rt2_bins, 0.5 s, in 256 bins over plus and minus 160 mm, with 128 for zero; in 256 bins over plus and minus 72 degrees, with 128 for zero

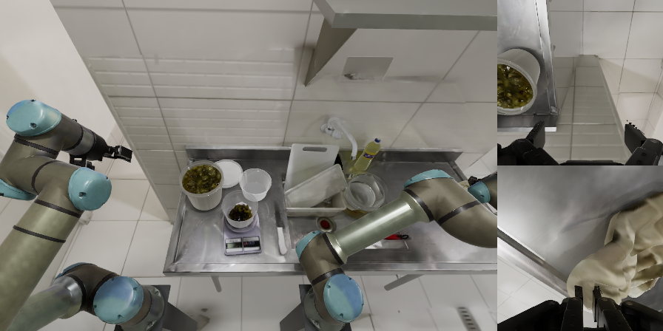R 478 -1159 86, 36 -35 -86, 71 70 1, 12. L 371 390 415, 45 1 -89, 0 100 2, 88. Camera -130 -34 976, 65 -2 -76, -1 -100 2

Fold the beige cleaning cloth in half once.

0 157 157 147 97 158 124 255 128 128 128 128 128 128 0
